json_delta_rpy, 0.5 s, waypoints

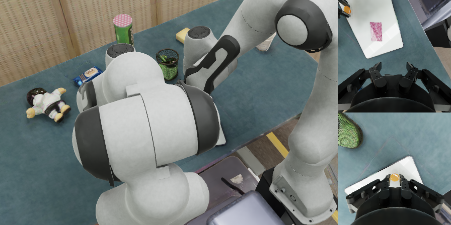R 417 -85 45, -1 0 -100, -67 -74 1, 26. L 358 184 141, 1 1 -100, -84 54 0, 76. Camera -293 346 1121, 52 -24 -82, -42 -91 0

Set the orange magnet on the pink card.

{"right": {"position": {"x": -33.3, "y": 70.7, "z": 10.0}, "rotation": {"roll": -0.2, "pitch": -0.5, "yaw": 0.0}, "grip": 0.00}, "left": {"position": {"x": -17.2, "y": 72.0, "z": 40.0}, "rotation": {"roll": -0.3, "pitch": 0.5, "yaw": -0.8}}}
